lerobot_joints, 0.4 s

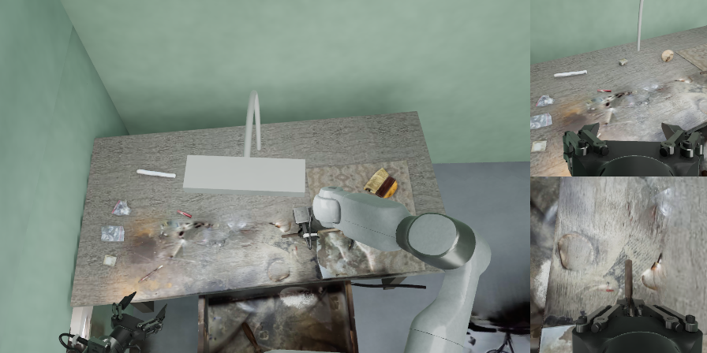R joints 38 71 -113 77 56 -14 -32, 540 -64 71, 8 21 -97, 96 23 13, 8. L joints 117 -69 -72 -137 -23 33 33, 291 324 221, 77 -24 -59, -29 -96 1, 89. Camera 65 9 1406, 45 3 -89, 5 -100 -1
{"right_j1.pos": 37.6, "right_j2.pos": 71.0, "right_j3.pos": -112.7, "right_j4.pos": 77.4, "right_j5.pos": 55.7, "right_j6.pos": -14.0, "right_j7.pos": -32.0, "right_grip.pos": 9, "left_j1.pos": 117.5, "left_j2.pos": -68.7, "left_j3.pos": -71.9, "left_j4.pos": -136.7, "left_j5.pos": -23.3, "left_j6.pos": 33.4, "left_j7.pos": 32.8, "left_grip.pos": 100}

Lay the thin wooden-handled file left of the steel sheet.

{"right_j1.pos": 29.4, "right_j2.pos": 72.4, "right_j3.pos": -100.5, "right_j4.pos": 77.3, "right_j5.pos": 34.6, "right_j6.pos": -2.5, "right_j7.pos": -38.4, "right_grip.pos": 0, "left_j1.pos": 117.5, "left_j2.pos": -68.7, "left_j3.pos": -71.9, "left_j4.pos": -136.7, "left_j5.pos": -23.3, "left_j6.pos": 33.4, "left_j7.pos": 32.8, "left_grip.pos": 100}
